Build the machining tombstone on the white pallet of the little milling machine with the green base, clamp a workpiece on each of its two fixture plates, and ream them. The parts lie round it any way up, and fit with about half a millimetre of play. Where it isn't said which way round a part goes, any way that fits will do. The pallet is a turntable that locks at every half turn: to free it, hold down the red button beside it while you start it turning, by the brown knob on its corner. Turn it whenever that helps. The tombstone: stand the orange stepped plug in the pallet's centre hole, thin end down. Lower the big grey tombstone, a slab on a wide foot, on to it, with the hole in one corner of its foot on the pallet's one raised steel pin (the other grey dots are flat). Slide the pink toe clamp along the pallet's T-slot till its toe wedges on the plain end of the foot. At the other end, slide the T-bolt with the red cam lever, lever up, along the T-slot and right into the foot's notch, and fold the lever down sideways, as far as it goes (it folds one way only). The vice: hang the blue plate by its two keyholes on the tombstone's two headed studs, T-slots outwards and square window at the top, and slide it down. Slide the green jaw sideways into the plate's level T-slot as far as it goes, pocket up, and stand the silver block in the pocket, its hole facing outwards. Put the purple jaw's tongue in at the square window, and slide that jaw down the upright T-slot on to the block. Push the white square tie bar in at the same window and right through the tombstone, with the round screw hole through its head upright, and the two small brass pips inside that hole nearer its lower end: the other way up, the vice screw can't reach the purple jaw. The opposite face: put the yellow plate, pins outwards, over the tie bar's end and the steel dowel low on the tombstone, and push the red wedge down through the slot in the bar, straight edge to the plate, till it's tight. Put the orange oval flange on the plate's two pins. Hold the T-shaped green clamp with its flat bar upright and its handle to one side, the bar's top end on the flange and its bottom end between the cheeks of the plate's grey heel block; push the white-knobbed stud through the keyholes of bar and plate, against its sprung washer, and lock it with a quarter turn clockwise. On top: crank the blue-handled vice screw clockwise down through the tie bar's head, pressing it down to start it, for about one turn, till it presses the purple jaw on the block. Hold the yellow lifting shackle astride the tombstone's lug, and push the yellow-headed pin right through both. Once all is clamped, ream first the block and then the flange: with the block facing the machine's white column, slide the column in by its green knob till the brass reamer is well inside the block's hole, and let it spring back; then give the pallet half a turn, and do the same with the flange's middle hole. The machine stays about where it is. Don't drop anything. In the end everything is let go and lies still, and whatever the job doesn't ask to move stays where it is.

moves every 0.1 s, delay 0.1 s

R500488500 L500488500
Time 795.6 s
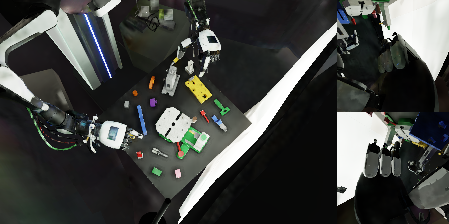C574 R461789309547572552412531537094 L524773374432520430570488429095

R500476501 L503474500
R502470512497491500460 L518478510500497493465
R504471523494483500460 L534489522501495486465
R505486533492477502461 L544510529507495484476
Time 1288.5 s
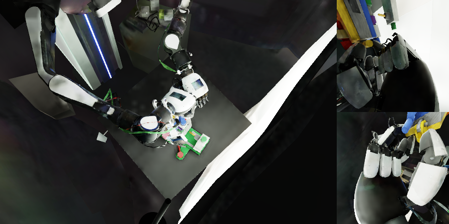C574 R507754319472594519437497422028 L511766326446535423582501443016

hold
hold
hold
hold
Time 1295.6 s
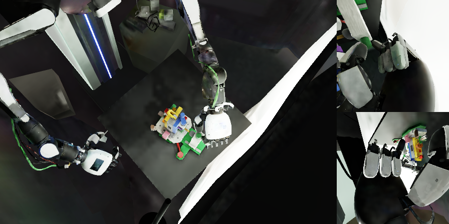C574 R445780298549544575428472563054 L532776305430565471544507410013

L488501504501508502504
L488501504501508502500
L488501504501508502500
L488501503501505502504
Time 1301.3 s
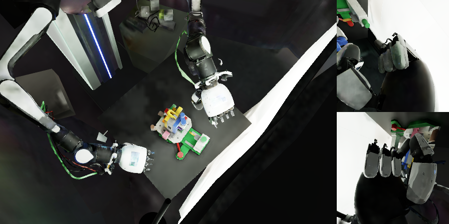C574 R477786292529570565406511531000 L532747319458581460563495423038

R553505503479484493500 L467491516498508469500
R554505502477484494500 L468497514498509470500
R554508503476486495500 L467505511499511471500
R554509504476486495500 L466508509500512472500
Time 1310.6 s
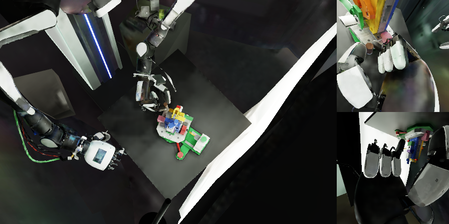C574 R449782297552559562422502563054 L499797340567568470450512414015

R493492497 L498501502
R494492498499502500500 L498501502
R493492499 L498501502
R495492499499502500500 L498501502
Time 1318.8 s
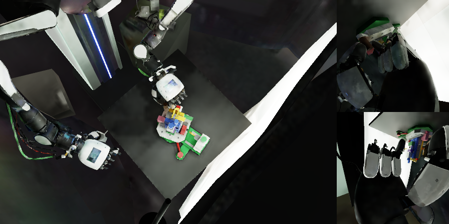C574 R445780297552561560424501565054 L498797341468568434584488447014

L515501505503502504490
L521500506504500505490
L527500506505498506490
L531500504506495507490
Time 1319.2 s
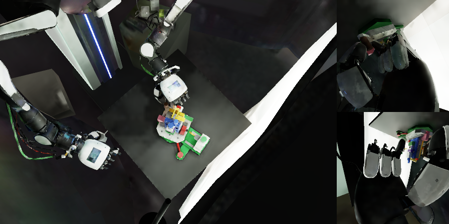C574 R445780297552561560424501565054 L500797341460568439582497443014

L533500501506493508490
L533500497504493508490
L528500494502494507490
L521500492501498505490
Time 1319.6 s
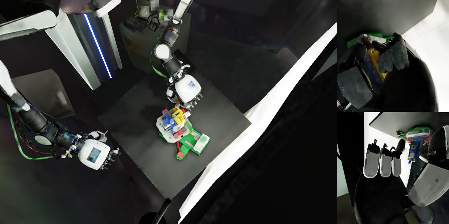C574 R445780297552561560424501565055 L513798342460570441586508450014

L518500490501501503490
L517500488500504502491
L517500487499506501491
L515500485499508501491
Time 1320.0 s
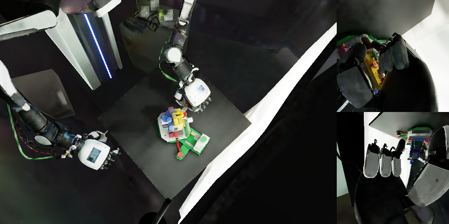C574 R445780297552561560424501565055 L521798339457570443585511449013

L514500483500509501491
L508500488500505501491
L505500489499505502491
L505501489500506501491
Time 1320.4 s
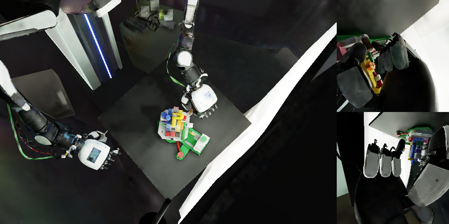C574 R445780297552561560424501565055 L526798334451570448579511440013

L505501488500505501491
L502500491499503501491
L501500492499503501491
L501500492500503501491
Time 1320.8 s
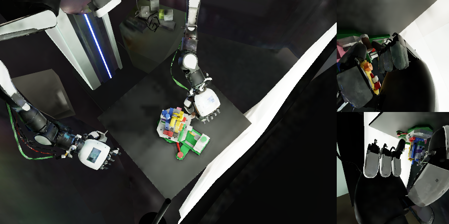C574 R445780297552561560424501565055 L528798330448569450576511436013

L500500491500504501491
L500500491500503501491
L499500494
L498500495499502501491
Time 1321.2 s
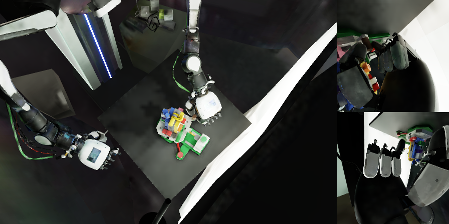C574 R445780297552561560424501565055 L529798328446570452574512434013

L499500495
L499500496
L497500498
L498500499
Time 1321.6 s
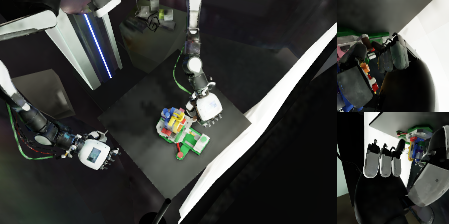C574 R445780297552561560424501565055 L529798327446569453573511433013

L498500499
L498500499
L498500499
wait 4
L499500498500502500491
L500500495
L500500494500503500491
L500500494
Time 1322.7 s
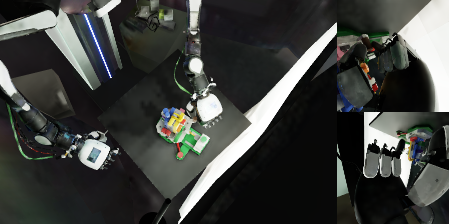C574 R445780297552561560424501565055 L530798326445569454572511431013

L500500495500503501491
L500500495
L499500495500503501491
L499500495500505500491
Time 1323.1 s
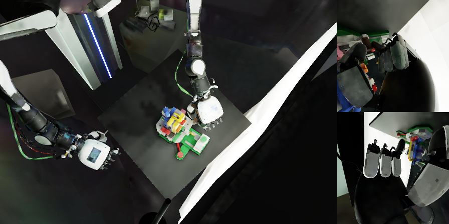C574 R445780297552561560424501565055 L530798324443569456569512429013

L500500500500500500491
L500500500500500500491
L499500500
L500499500
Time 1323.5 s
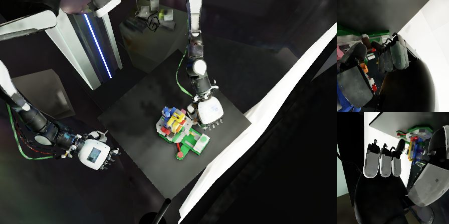C574 R445780297552561560424501565055 L530798324442569457568513428013

hold
hold
L501500501500500499524
L500500501500500500524
L500500500500500500517
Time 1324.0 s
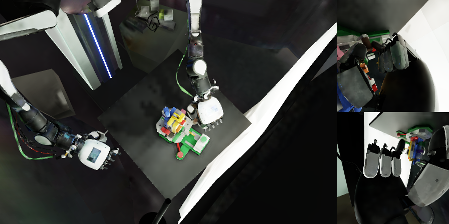C574 R445780297552561560424501565055 L530798324442569458567512427017

L503500501500500499511
L504500501500499499508
L504500501500499500506
L503500501501500500505
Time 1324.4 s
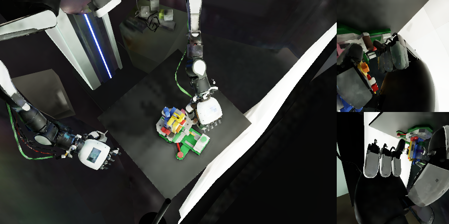C574 R445780297552561560424501565055 L529798323441569458567512427026

L502500501500500500505
hold
hold
hold
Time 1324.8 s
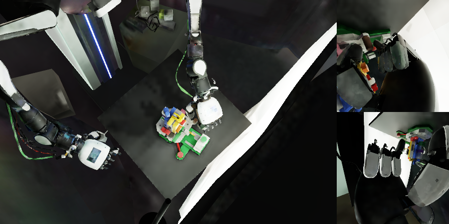C574 R445780297552561560424501565055 L529798324441569458567513427027

hold
hold
hold
L504490503
L509480506
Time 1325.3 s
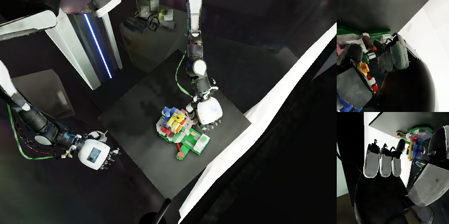C574 R445780297552561560424501565055 L529798324441570459566513426027

L515466500498498500515
L518459493496497500515
L517458477497497499512
L515460463499498499508
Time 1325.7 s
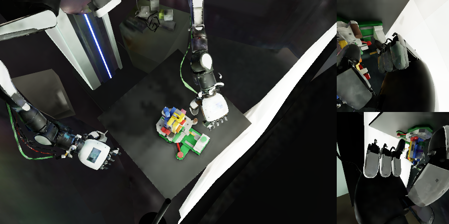C574 R445780297552561560424501565055 L536783322443570457567510427036

L511464456500498499506
L504467453500498500505
L497482466500499500500
L493495480
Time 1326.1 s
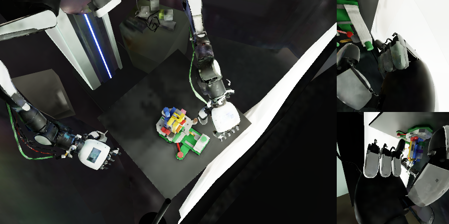C574 R445780297552561560424501565055 L540772309446572456569508428038

L493504490
L497505494501500499500
L498504494
L497503493
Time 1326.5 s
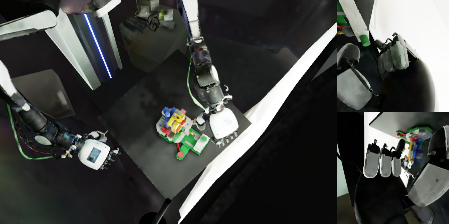C574 R445780297552561560424501565055 L538772304446571456569508428038

L496502495
L497501497
hold
hold
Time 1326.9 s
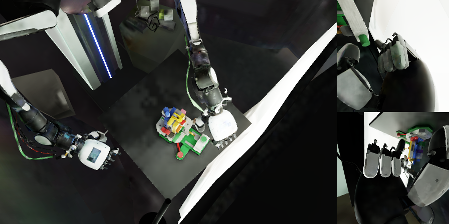C574 R445780297552561560424501565055 L538772303446572456569508428038

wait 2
L496504498
L494507496
L493508496
L496505497
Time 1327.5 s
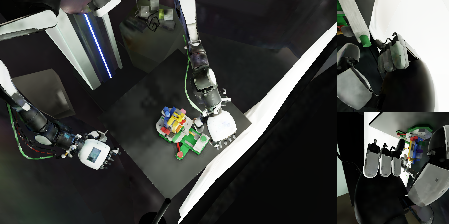C574 R445780297552561560424501565055 L537774302446572456569508428038

L497504498
L497504498
L496506498501501500500
L495506497501501500496
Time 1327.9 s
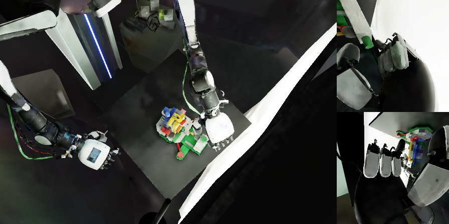C574 R445780297552561560424501565055 L535776302446572457569508428038

L496503497
L498501498500500500487
L500500499500500500487
L500500500500500500487
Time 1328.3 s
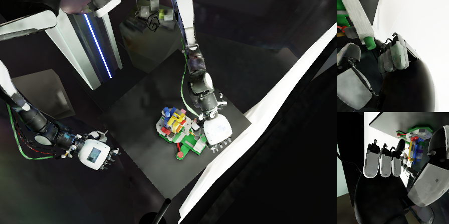C574 R445780297552561560424501565055 L534777301445572457568509428030

L500500500500500500487
L500500500500500500487
L500500500500500500489
L500500500500500500491
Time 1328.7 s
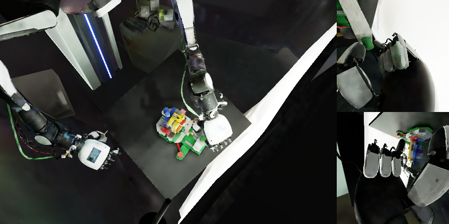C574 R445780297552561560424501565055 L534777301445572457568509428019

L500500500500500500494
L500500500500500500494
hold
hold
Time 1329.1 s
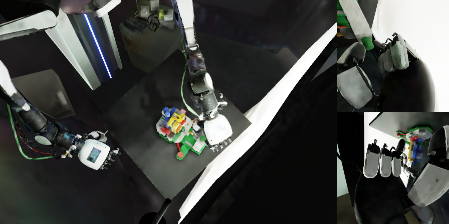C574 R445780297552561560424501565055 L534777301445572457568509428019

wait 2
L498500502500502500490
L496500504500504500490
L493500504500506500490
L494500503500504500490
L495500503500504501490
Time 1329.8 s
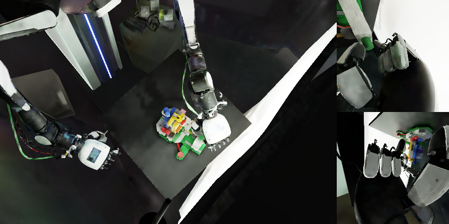C574 R445780297552561560424501565055 L533777302443572460565509425019

L494500504500505500490
L494500504499504500490
L493500504499505500490
L493501504500506500490
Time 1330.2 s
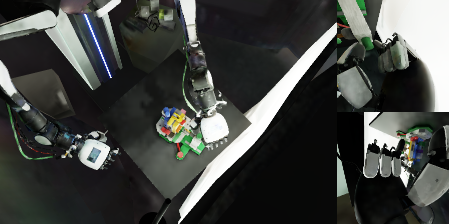C574 R445780297552561560424501565055 L531777303441572463561509421019

L494500503500504500490
L494500503500503501490
L493501504500504500490
L492500504500505500490
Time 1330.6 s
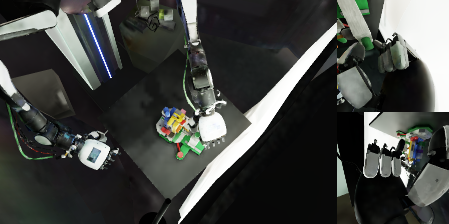C574 R445780297552561560424501565055 L529777305439572466556509418019

L492500505500506500490
L493500505500505501490
L493500504500504501490
L493500503
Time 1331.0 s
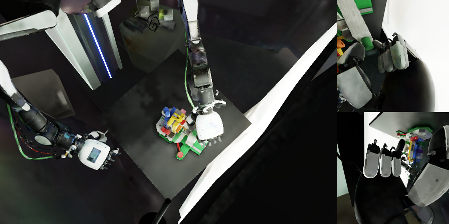C574 R445780297552561560424501565055 L527777306438572471550508414019

L493500503
L500500500500500500490
L500500500
hold
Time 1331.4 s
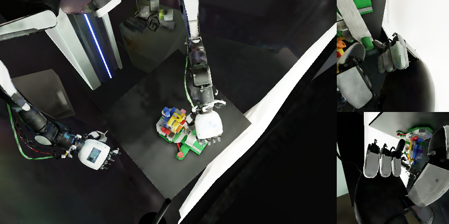C574 R445780297552561560424501565055 L526777306438573470549506413019

hold
hold
L503501500501496501504
L506501499501493502500
L510501496501492501500
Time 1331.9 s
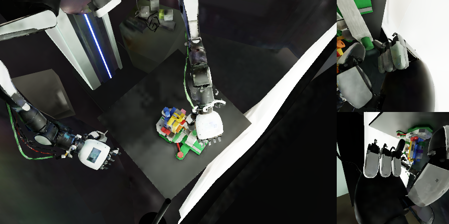C574 R445780297552561560424501565055 L527777306438572469552507415019

L511501495501492500500
L509501495501493500500
L507501496501495500500
L506501496501495500500
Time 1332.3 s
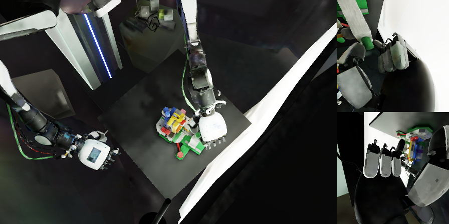C574 R445780297552561560424501565055 L530777304440571463559509420019

L507501496500495500500
L505501498500497499500
L505501498500497499500
L505500497500496499500
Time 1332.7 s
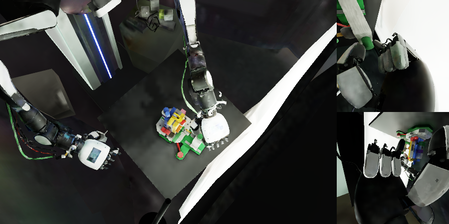C574 R445780297552561560424501565055 L532777302442571460564509424018

L504500497500498499529
L503500499501500499529
L501500500500500500519
L500500499500499500512
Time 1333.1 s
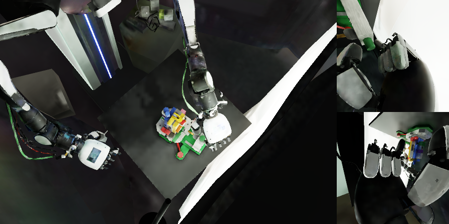C574 R445780297552561560424501565055 L534777302444572459567509426031

L499500499500500500508
L499500499500501500506
L498499499499501500505
L499499499499500500505
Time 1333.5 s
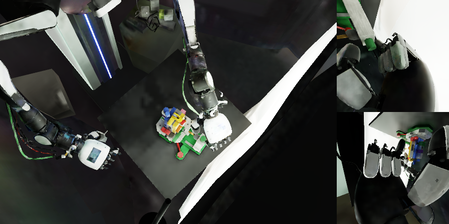C574 R445780297552561560424501565055 L534777302444572459567509426037

L500500500500500500505
hold
hold
hold
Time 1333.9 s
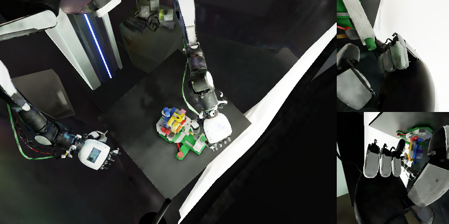C574 R445780297552561560424501565055 L534777302444572458567509426037

hold
L508491503
L517482506
L522474519499496507521
L527472532499491514521
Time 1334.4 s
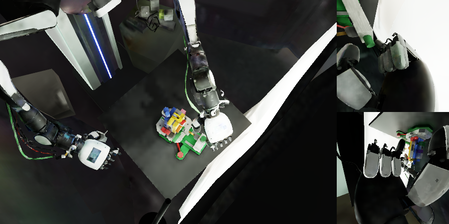C574 R445780297552561560424501565055 L535773303442571460565510425040

L523485548502488522516
L515496555504487527510
L507504558506488529507
L503505556505489529506
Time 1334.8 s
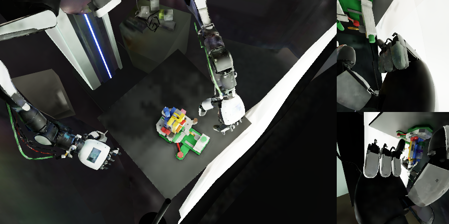C574 R445780297552561560424501565055 L540768321428549452568537436053

L501505555505489529505
L501507556506489529500
L501508557507490529500
L501507557508490529500
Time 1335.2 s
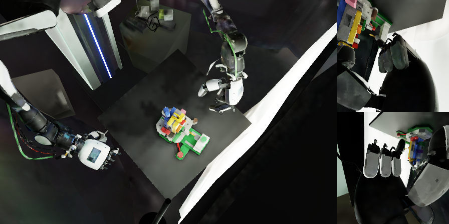C574 R445780297552561560424501565055 L538769338420525445556563447054

L500507558509489528500
L499506559510489528500
L499506563512490527500
L499506565513490526500
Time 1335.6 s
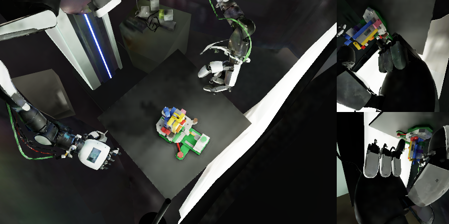C574 R445780297552561560424501565055 L536771359423501436532587462054

L499505565514490523500
L499504564514491519500
L500502552512494512500
L501501542510497506500
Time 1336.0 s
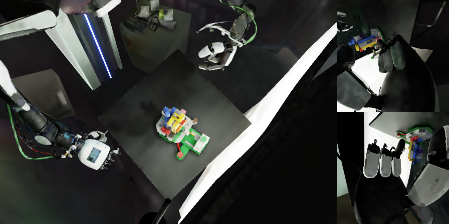C574 R445780297552561560424501565055 L535774382432492427507598482054

L501499522504499503500
L501498508
hold
hold
